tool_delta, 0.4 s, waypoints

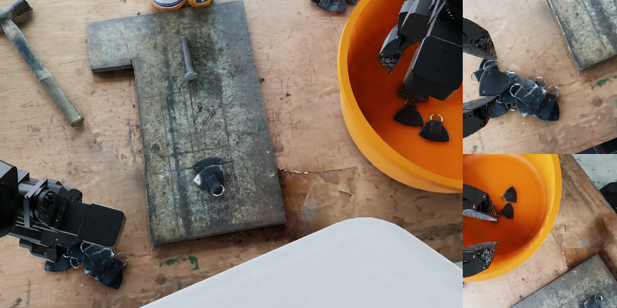R 242 626 321, 0 100 0, -91 0 41, 32. L -261 800 132, -1 100 0, -26 0 -97, 53. Camera 839, 0 95 31, 100 0 0

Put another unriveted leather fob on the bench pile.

R500500500500500500501 L500500500500500500513
